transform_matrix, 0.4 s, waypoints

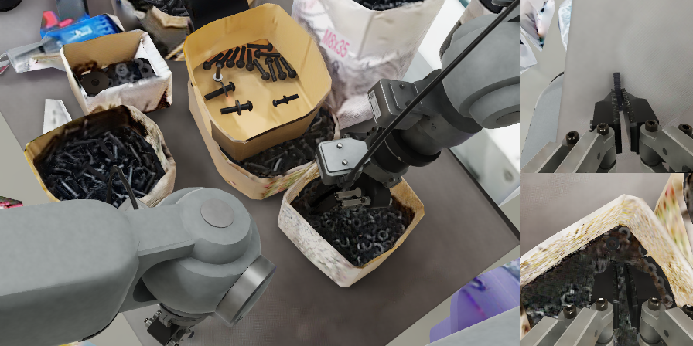R 319 -83 40, 7 40 -92, 99 -16 1, 10. L 242 117 17, 0 1 -100, 48 -88 -1, 5. Camera 68 187 860, 35 -24 -90, -38 -92 10
right matrix: 0.143 0.987 0.069 0.319 0.905 -0.159 0.395 -0.083 0.401 0.006 -0.916 0.040; gripper: 0.010
left matrix: 0.877 0.480 -0.004 0.242 0.480 -0.877 0.014 0.117 0.003 -0.015 -1.000 0.017; gripper: 0.005

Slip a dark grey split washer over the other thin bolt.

right matrix: 0.142 0.987 0.069 0.320 0.902 -0.158 0.402 -0.081 0.408 0.006 -0.913 0.051; gripper: 0.000
left matrix: 0.879 0.477 0.004 0.245 0.477 -0.879 0.005 0.114 0.006 -0.003 -1.000 0.029; gripper: 0.000
